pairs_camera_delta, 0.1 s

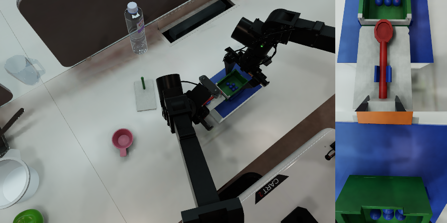R 232 -105 766, -18 49 85, 63 73 -28, 66. L 103 -16 711, 50 -9 86, 63 72 -29, 24. Camera 772, 0 -37 -93

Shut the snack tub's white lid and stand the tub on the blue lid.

R: position x=-1 y=+1 z=+2 rotation rx=+0.1 ry=+0.1 rz=-0.3 grip=-14 | L: position x=+0 y=+0 z=+0 grip=-13
